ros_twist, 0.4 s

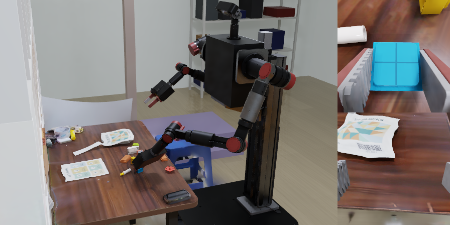R 316 -400 169, 79 1 -61, 3 -100 2, 70. L 512 74 21, 28 -61 -74, -91 -41 0, 31. Camera 946 1676 904, -32 -88 -34, -94 34 0

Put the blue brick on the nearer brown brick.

right_twist: {linear: {x: 0.000, y: 0.000, z: 0.000}, angular: {x: 0.00, y: 0.00, z: 0.00}}
right_gripper: {position: 0.070}
left_twist: {linear: {x: -0.001, y: -0.002, z: 0.041}, angular: {x: 0.00, y: 0.00, z: 0.00}}
left_gripper: {position: 0.020}
